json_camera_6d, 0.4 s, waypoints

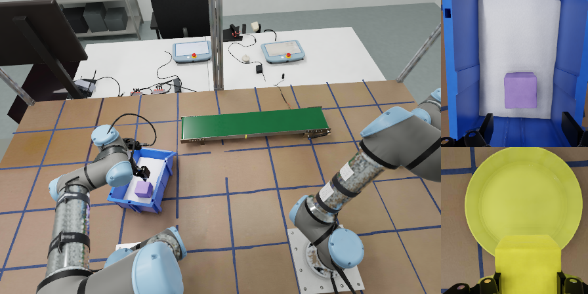R 839 -25 1153, 0 54 84, 7 84 -54, 52. L -355 133 997, 3 53 85, 99 7 -8, 79. Camera 1093, -2 -54 -84
{"right": {"position": [0.839, -0.025, 1.153], "rotation": [0.997, -0.062, 0.038, 0.072, 0.841, -0.536], "gripper": 0.052}, "left": {"position": [-0.355, 0.133, 0.997], "rotation": [0.106, -0.845, 0.524, 0.994, 0.074, -0.081], "gripper": 0.079}}

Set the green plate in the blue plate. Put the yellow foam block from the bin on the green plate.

{"right": {"position": [0.857, -0.025, 1.155], "rotation": [0.997, -0.074, 0.018, 0.072, 0.842, -0.535], "gripper": 0.012}, "left": {"position": [-0.361, 0.136, 0.997], "rotation": [0.108, -0.843, 0.527, 0.994, 0.081, -0.075], "gripper": 0.079}}
